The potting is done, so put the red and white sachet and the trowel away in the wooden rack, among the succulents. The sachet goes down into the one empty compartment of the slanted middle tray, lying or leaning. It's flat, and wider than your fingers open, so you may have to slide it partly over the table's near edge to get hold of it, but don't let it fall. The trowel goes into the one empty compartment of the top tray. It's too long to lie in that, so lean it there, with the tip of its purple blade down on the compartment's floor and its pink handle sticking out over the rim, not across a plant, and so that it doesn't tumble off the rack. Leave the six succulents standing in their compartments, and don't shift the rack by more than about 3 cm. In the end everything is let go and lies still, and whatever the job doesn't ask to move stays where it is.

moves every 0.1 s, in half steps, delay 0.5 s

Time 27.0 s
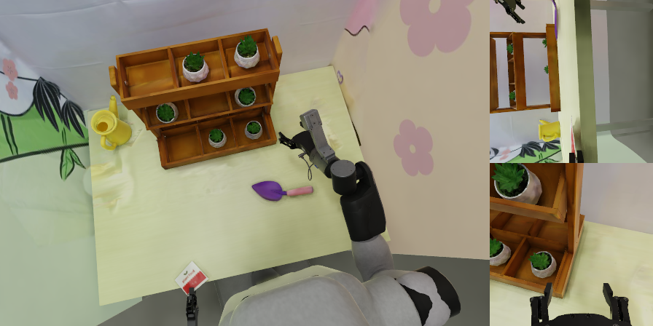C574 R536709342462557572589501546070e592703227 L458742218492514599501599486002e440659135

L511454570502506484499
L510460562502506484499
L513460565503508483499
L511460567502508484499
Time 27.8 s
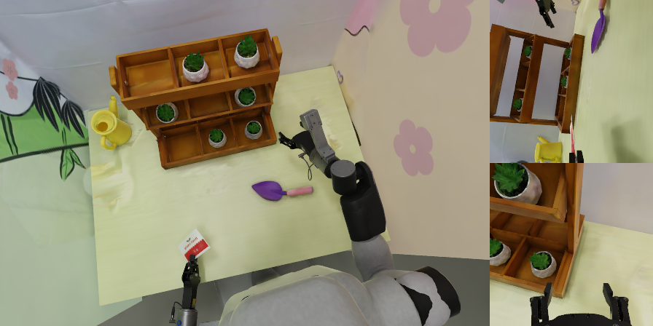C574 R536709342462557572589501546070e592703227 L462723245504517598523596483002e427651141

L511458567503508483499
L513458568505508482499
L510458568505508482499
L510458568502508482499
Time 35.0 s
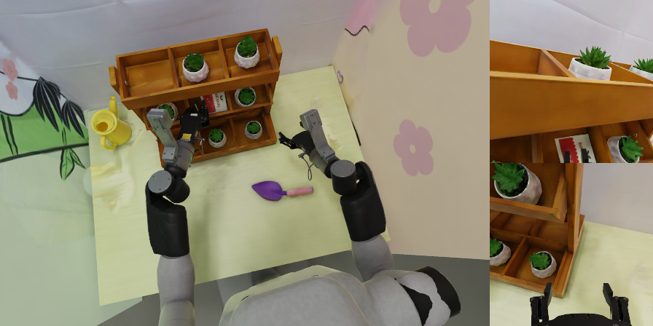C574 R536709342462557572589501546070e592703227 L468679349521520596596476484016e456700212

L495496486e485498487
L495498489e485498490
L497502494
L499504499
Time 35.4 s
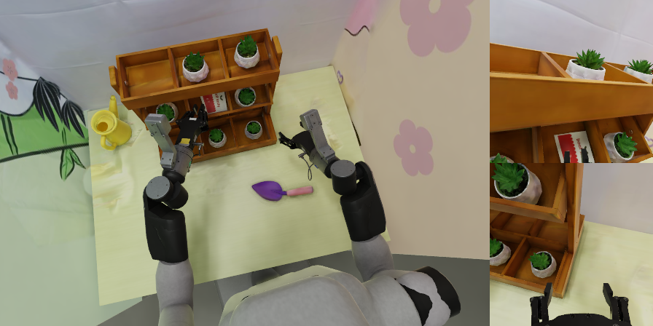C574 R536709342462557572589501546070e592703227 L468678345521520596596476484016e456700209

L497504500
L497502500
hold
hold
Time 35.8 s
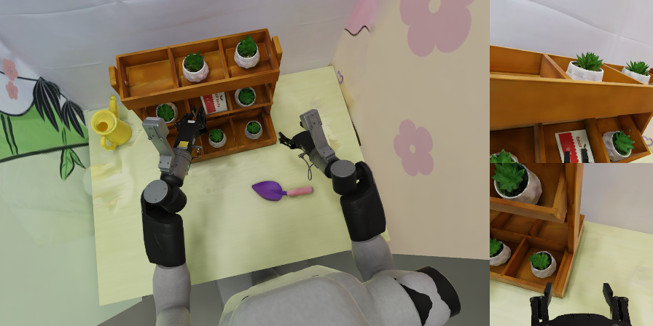C574 R536709342462557572589501546070e593702227 L467677343521520596596476484016e453700207

hold
R521492505 L508506479498514507508
R542482509 L518508461495528515508
R559478513 L525516454493532518512
R559478513 L533520454494534517508
R559480513 L542528457495534515512
R556480512 L543532458495532515508
R537488506 L530522474497520511505
R534490506 L529524475497518511508
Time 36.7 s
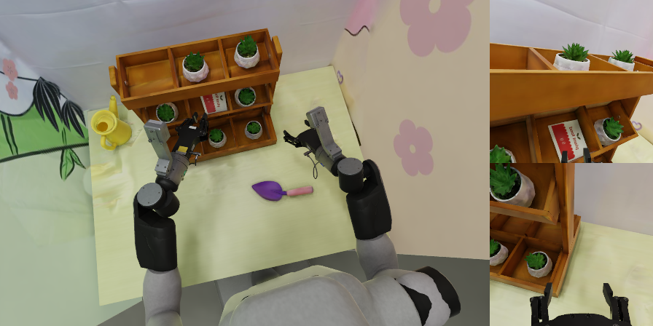C574 R541706343461557572588501547070e595702228 L470679338532524592594481472024e446698204

R538486508e539482506 L545530468497526511508
R539488509e539482506 L537526472497522511505
R524496505 L536530474497520511509
R506502500 L545534468497524511509
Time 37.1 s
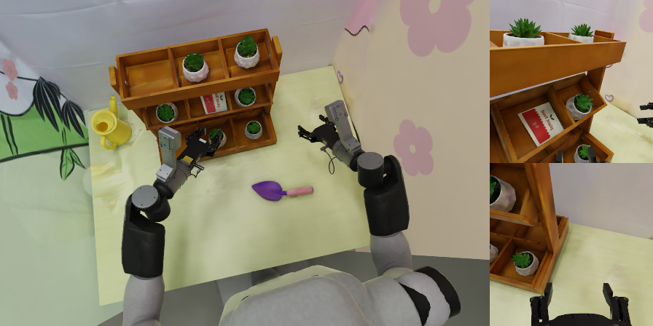C574 R552702345462557572589501546070e602700230 L478685329549532581587489452036e435694200

L542536471496522510506
L542536471496522510509
Re514492500 L547538468497524511507
Re518490502 L546538470497522511500
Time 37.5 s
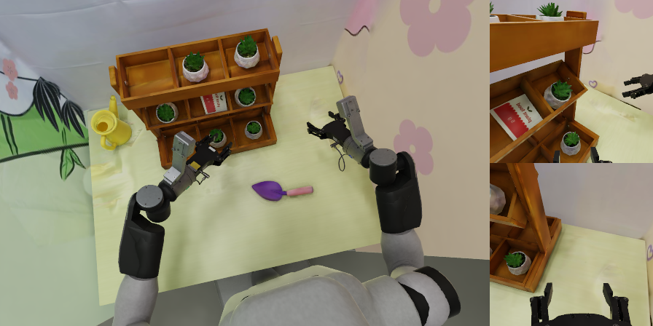C574 R558700346462557572589501546070e607697231 L486690324558537572580493440045e431691200

R503504500 L546538470496522510500
L550540469497524511500
L550542469497524511500
L552540467496522510500
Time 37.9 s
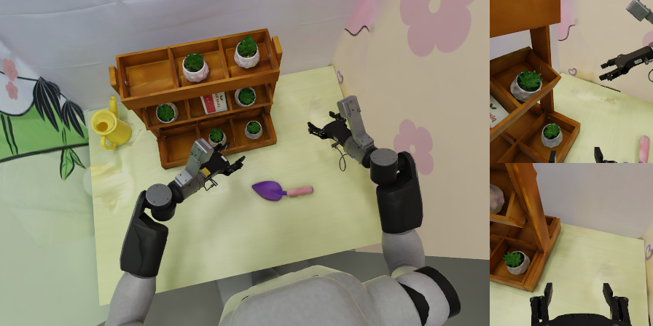C574 R558700346462557573589501546070e608697231 L495698317566544561569497428057e427688201

L553540469496522510500
Re521488502 L556540469497524511500
Re524486502 L534522481498516507500
L534520481498516504500
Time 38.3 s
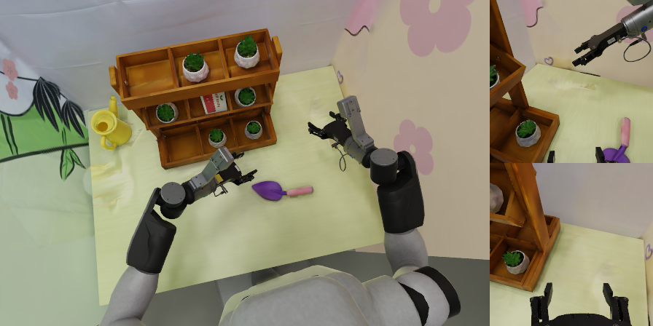C574 R558700346462557572589501546070e610696231 L504707310571551548556500417059e426687204

L543532475497520508500
L552538470497522508500
L534522481498514504500
Re523486503 L527518485498512504500
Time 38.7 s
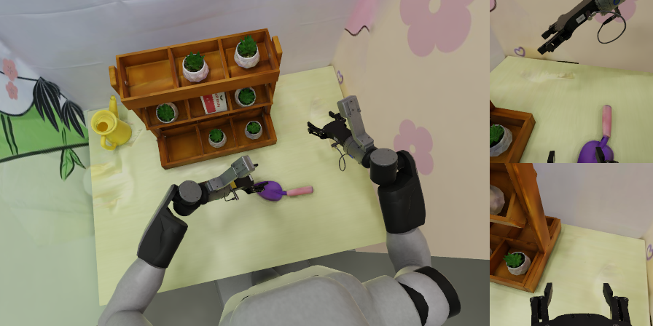C574 R558700346462557572589501546070e611695231 L514715304574557536543500410059e427686208

Re525484503 L527518485498512507500
L529516484498512504500
L521512488500510503500
L517510492500508503500
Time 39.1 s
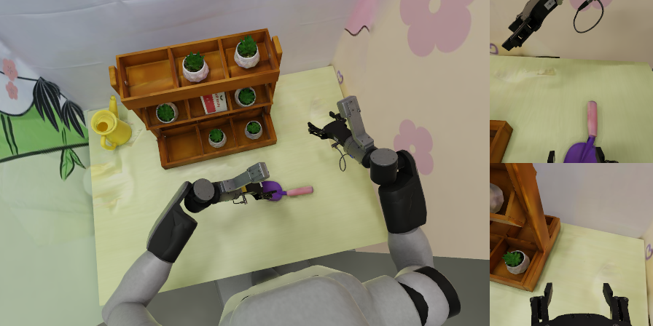C574 R558700346462557572589501546070e613694232 L522721299575562525532500405059e428686213

Re523484503 L516506493500506503500
Re525482503 L513506493500504503500
L513506493500506503500
L513506493499506501500
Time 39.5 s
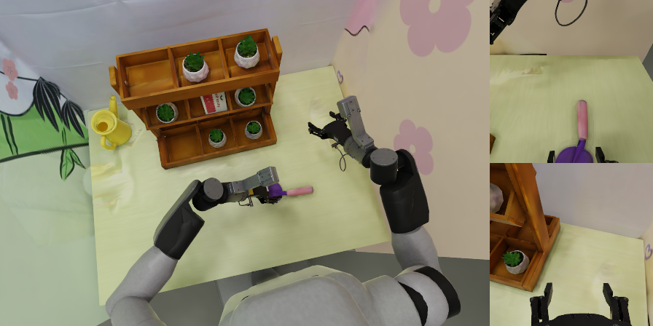C574 R558700346462557572589500546070e615693232 L527725296574564519525500403059e430686216

L511506495499506501500
Re520486503 L509504497
Re520486503 L504498502
hold
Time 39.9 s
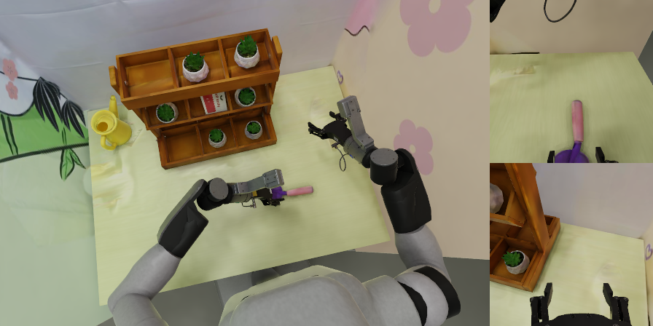C574 R558700346462557572589500546070e618691232 L529727294574566516521500402059e431686218

hold
hold
L530510505
L555524508
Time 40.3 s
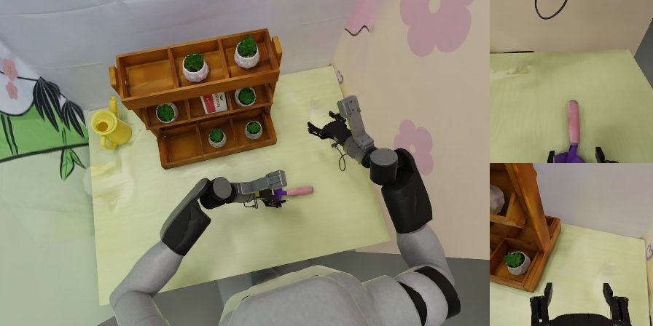C574 R558700346462557572589501546070e619690233 L531729293573567513518499402059e432686219

L551520504
L548520504
L551524507
L549522502
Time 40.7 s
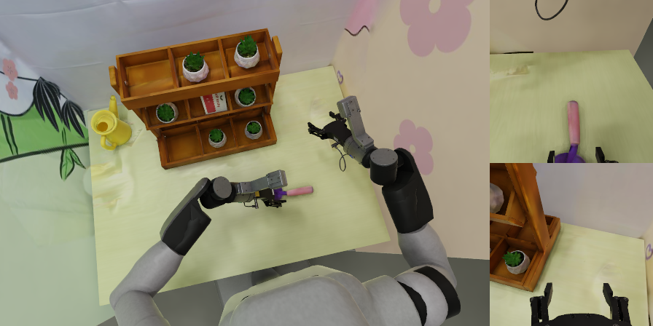C574 R558700346462557572589501546070e620689233 L532729293573567513518499402059e433687220

L538522502
L531520503
L525518501
L518514502
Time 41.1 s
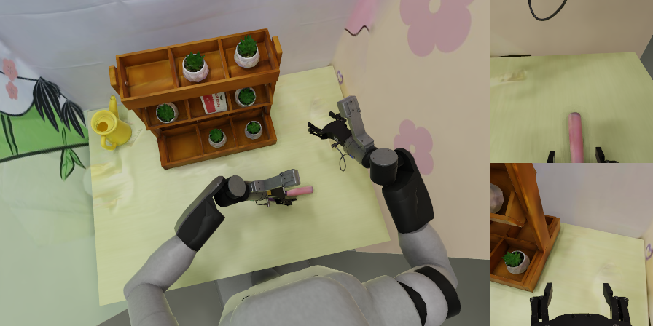C574 R558700346462557572589501546070e620689233 L541733295573567513518500402059e439689223

L513514502500500500489
L510514502500500500489
L510514499500500500493
L508514500
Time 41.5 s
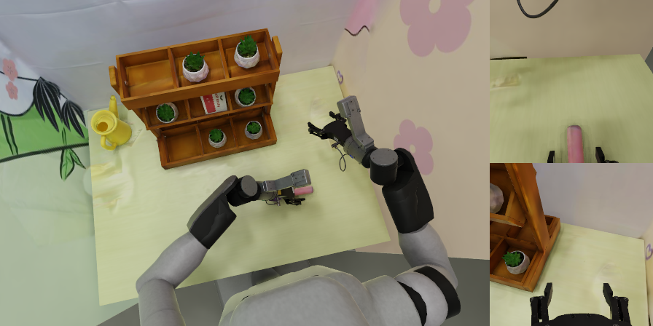C574 R558700346462557572589501546070e620689233 L549737296573567513518499402059e445691226

L510514499
L508510500
L506504500500500500460
L503502500500500500460
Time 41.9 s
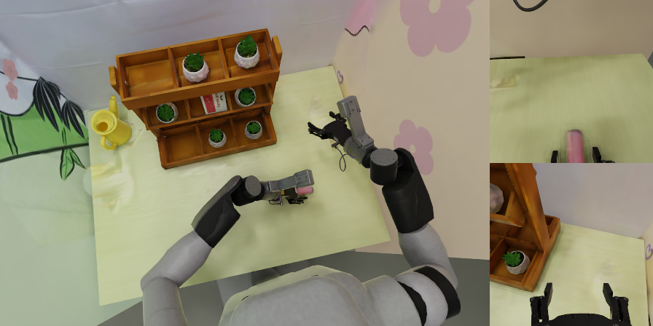C574 R558700346462557572589501546070e620689233 L551740296573567513518500402049e448692226

L501502499500500500464
L501500499500500500476
L501500499500500500476
L500502500500500500476
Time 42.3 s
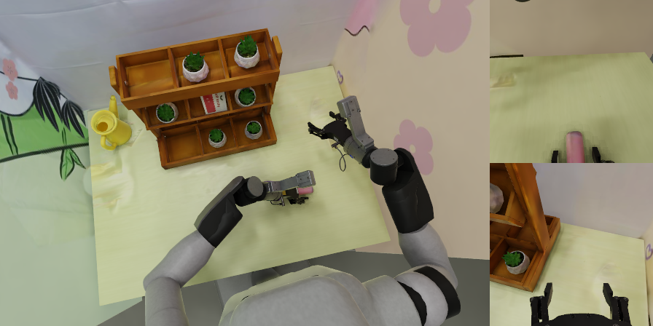C574 R558700346462557572589501546070e620689233 L552742296573567513518499402043e449692227

hold
hold
hold
hold
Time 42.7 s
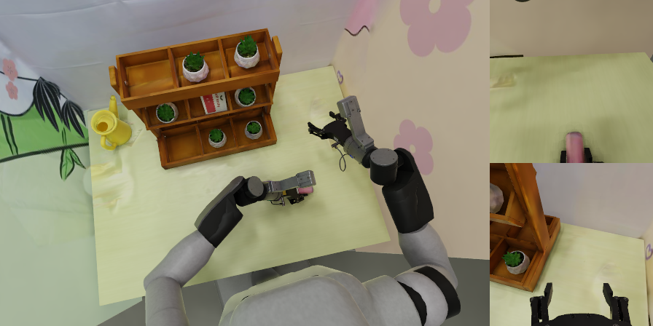C574 R558700346462557572589501546070e620689233 L553742296573567513518500402025e449692227

L500482500
L500464500
L480426505
L456398512500498500490
L446388527
L448388533503498500490
L445390538503496500490
L445390541501496499490
L445392544503494497490
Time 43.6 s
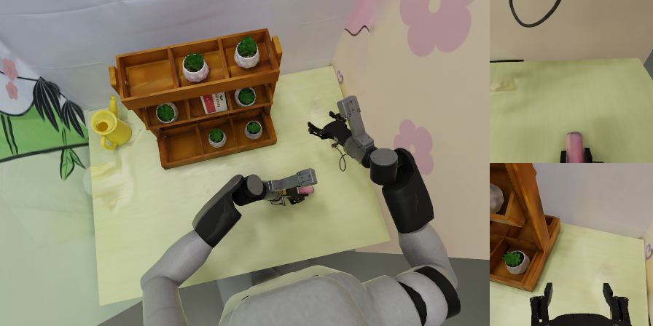C574 R558700346462557572589501546070e620689233 L550733296573567512518498402025e447690228

L444394546504494499490
L444394543503494497490
L443392544503494497490
L440396544501492499490
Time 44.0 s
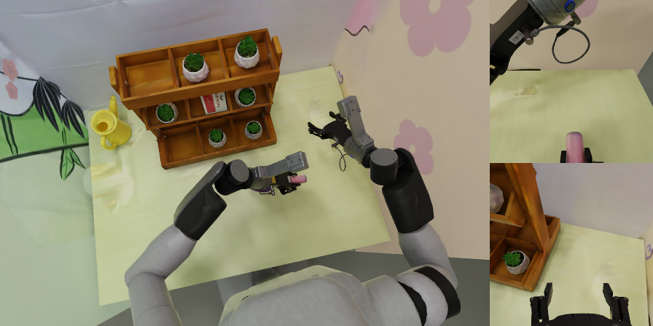C574 R558700346462557572589501546070e620689233 L540713301573568512520497402025e439684232

L440396544503490497490
L438394543502490496490e460426519
L437396541502490496490e457420516
L428400547501488499490
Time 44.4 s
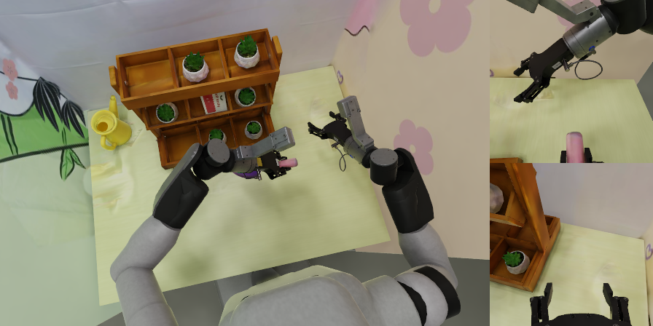C574 R558700346462557572589501546070e620689233 L530693308573566515523496403025e434675237

L433402540499488496490
L431400544500484494490
L431400544502484493490e472426499
L430406545500482492490e472422497
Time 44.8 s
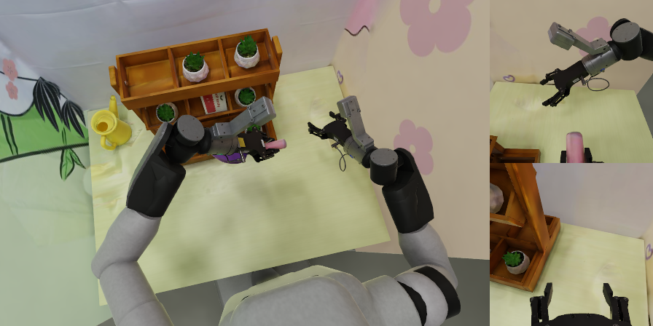C574 R558700346462557572589501546070e620689233 L518673316574564519529494404025e428663242

L420412555500478494490
L424418559499476493490
L427422562499476490490
L441436557499478490490e498448504
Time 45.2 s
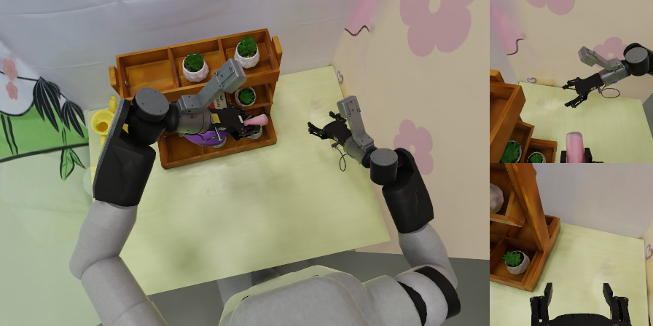C574 R558700346462557572589501546070e620689233 L505655324575562524537491408025e423651244

L449450551500480492490e499454501
L449460548500480494490
L467472532500488494490
L475474535500488494490
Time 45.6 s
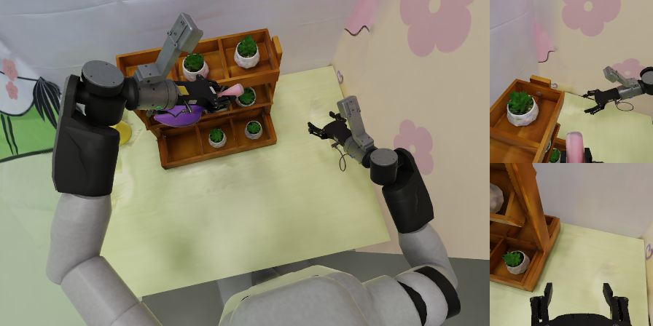C574 R558700346462557572589501546070e620689233 L490639335573559535550488415025e420639244

L468472547502482493490
L459468556503478492490e511476509
L474476533502486493490e506476503
L471482536502484496490
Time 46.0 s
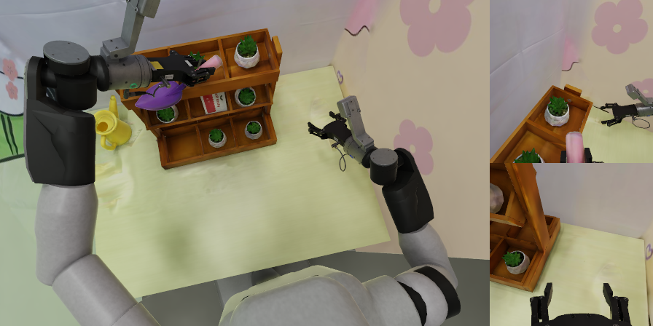C574 R558700346462557572589501546070e620689233 L480631345571555544561483423025e421632245

L465482550502478493490
L465482556503478492490
L469486555504478490490
L471490550504476490490
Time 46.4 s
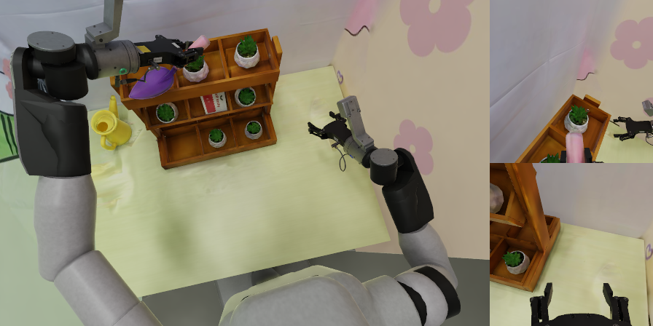C574 R558700346462557572589501546070e620689233 L473627355568552553569480431025e423629247

L478494541503480492490
L488494525503488494490
L490494521503490494490
L490496521503488494490e501498501
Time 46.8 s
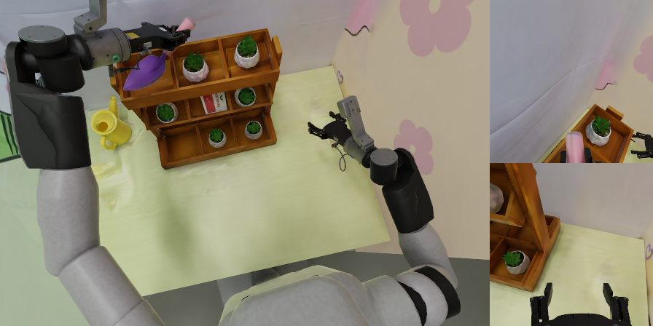C574 R558700346462557572589501546070e620689233 L465625365560549563579478442025e426628250

L493496518502490496490e500496500
L488498514503492500490
L491492514503492497490
L497494511503494497490
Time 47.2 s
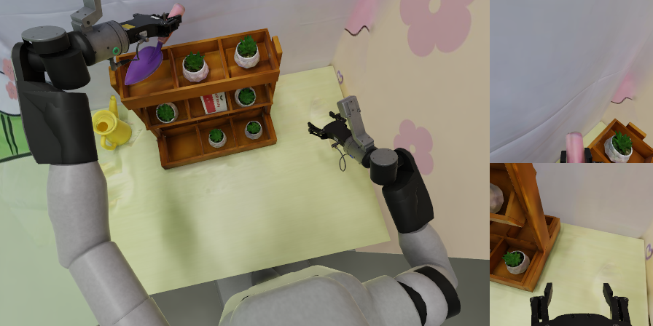C574 R558700346462557572589501546070e620689233 L460625373553545572585476453025e429630252

L498494510503494497490
L497496511503494497490
L500494508e499492499
L501492504e496488496
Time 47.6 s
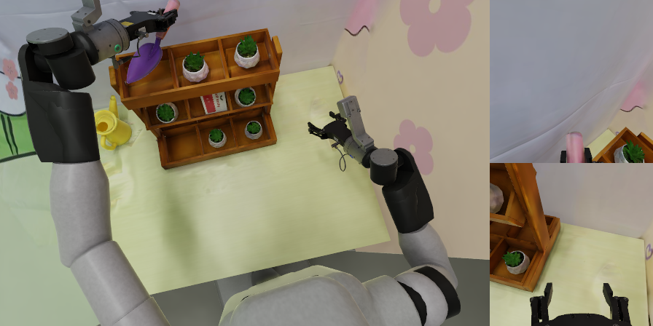C574 R558700346462557572589501546070e620689233 L457626377548543576588475459025e429631252

L494492500
L496490498
L499490499
L501490499
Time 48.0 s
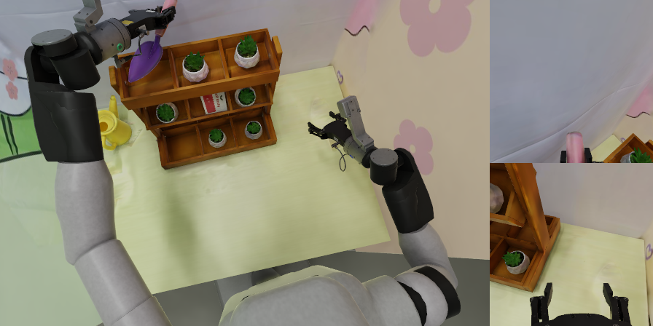C574 R558700346462557572589501546070e620689233 L457627379545542578589473463025e430632253

L501492499
L500494500
hold
hold
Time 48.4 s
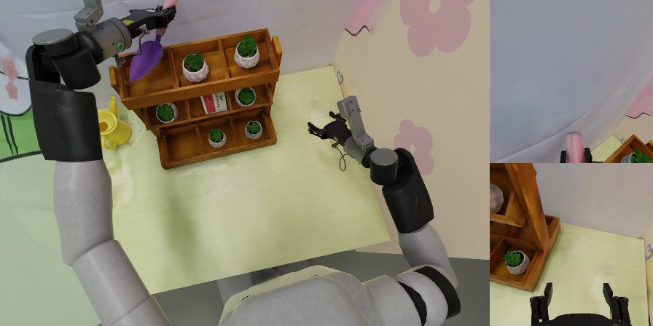C574 R558700346462557572589501546070e620689233 L456627379545542579589474463025e430631253

hold
hold
L500526492
L500546483500502500490
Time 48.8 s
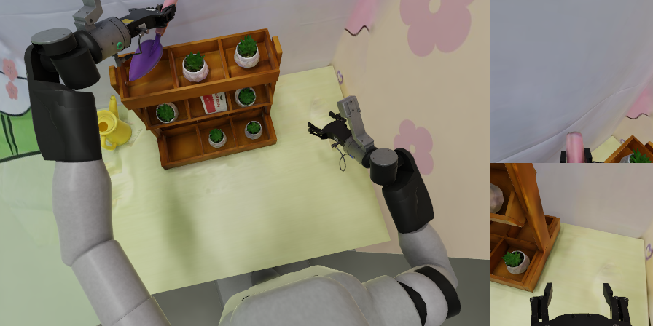C574 R558700346462557572589501546070e620689233 L456626379545542579589474463025e429631253

L497544486
L497536489
L500532489
L497534489
L497528491499502499490e485508487
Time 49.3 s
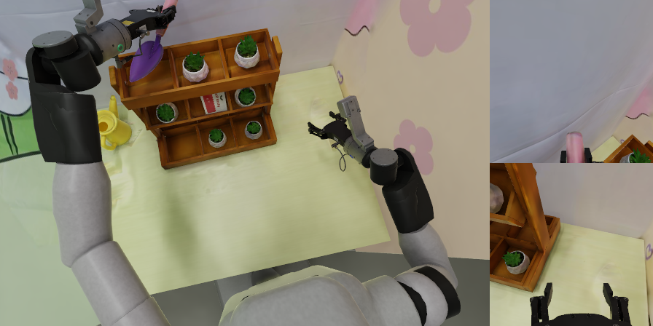C574 R558700346462557572589501546070e620689233 L457628378546541579589474462025e428633252

L497522494e486502488
L494522497
L500514497
L500516497
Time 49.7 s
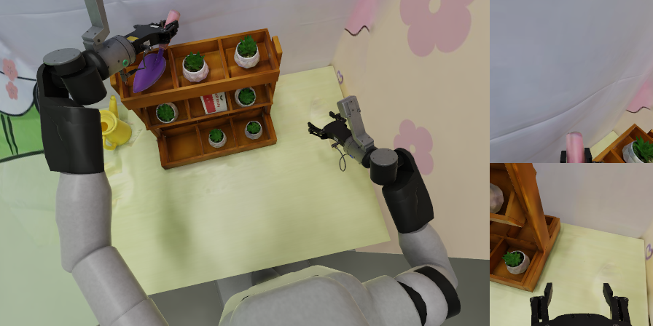C574 R558700346462557572589501546070e620689233 L456635376546542579589474462025e425639249

L497518497
L497518497
L497518497
L499512499
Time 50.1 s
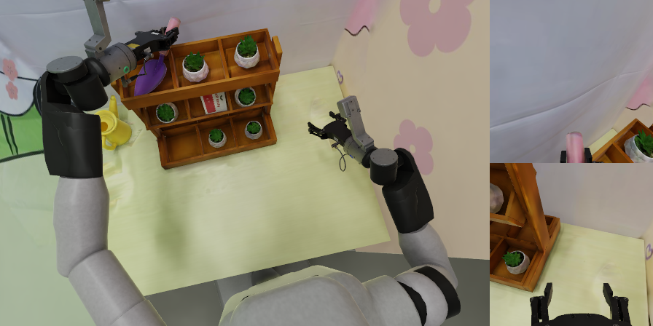C574 R558700346462557572589501546070e620689233 L456638375547541578588473461025e423640247

L499508499e493494496
L499506499e494494497
L497504500
hold
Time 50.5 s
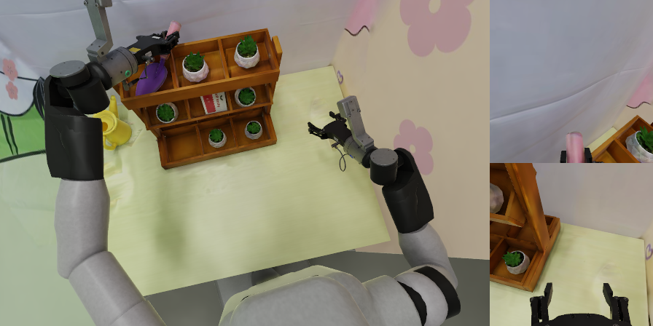C574 R558700346462557572589501546070e620689233 L456641374547541578588473461025e423641246

hold
hold
hold
L500502500500500500522
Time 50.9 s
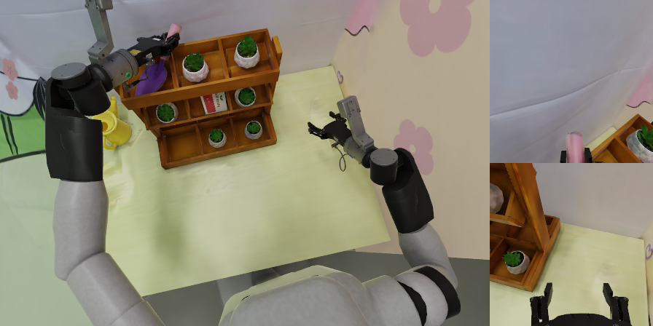C574 R558700346462557572589501546070e620689233 L455642374547541578588473461025e422641246

L500502500500500500522
L500500500500500500518
hold
hold
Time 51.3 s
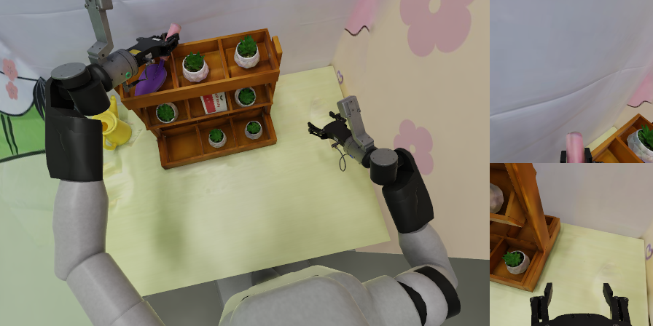C574 R558700346462557572589501546070e620689233 L455642374547541578588473461025e422641246

hold
hold
L495478489
L488454479
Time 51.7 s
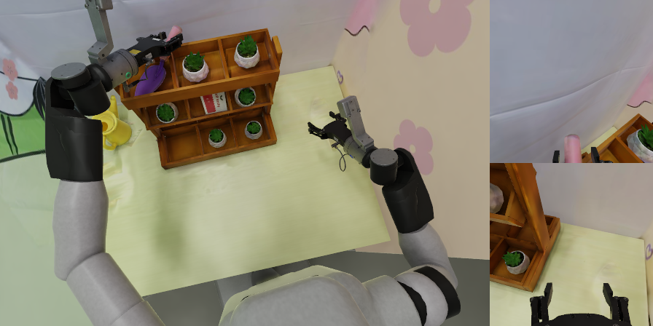C574 R558700346462557572589501546070e620689233 L455642374547541578588473461045e422641246

L472444463503500500507
L466454450503500500507
L463468450500498500505
L468478455500500500505
L475484463e471486464
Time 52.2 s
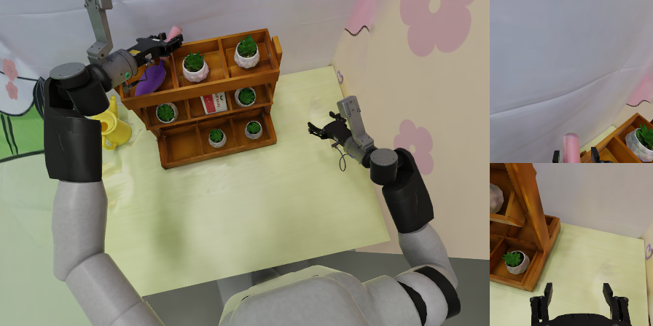C574 R558700346462557572589501546070e620689233 L455640373547542578588473461046e421641245

L479488470e474482467
L479492476
L485492481
L488494484
